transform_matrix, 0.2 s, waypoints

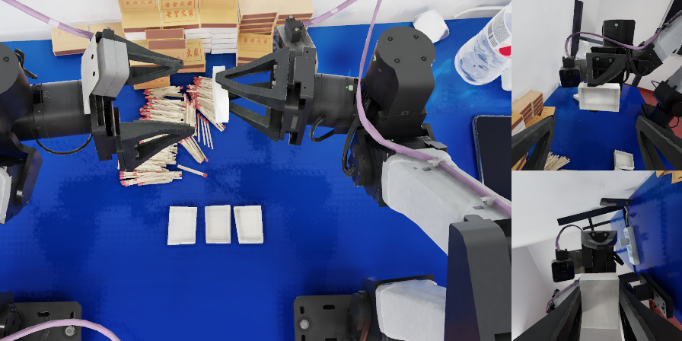R 248 -42 204, 13 99 -6, -24 -2 -97, 32. L 239 14 202, 13 -99 -3, -96 -13 23, 79. Camera -2 0 852, 24 -10 -97, -3 -99 10
right matrix: 0.963 -0.235 0.130 0.248 -0.139 -0.024 0.990 -0.042 -0.230 -0.972 -0.056 0.204; gripper: 0.032
left matrix: 0.236 -0.963 0.129 0.239 -0.003 -0.133 -0.991 0.014 0.972 0.233 -0.034 0.202; gripper: 0.079

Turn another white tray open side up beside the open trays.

right matrix: 0.979 -0.181 0.098 0.246 -0.103 -0.015 0.995 -0.039 -0.178 -0.983 -0.033 0.215; gripper: 0.026
left matrix: 0.185 -0.976 0.115 0.237 0.016 -0.114 -0.993 0.013 0.983 0.185 -0.006 0.215; gripper: 0.080
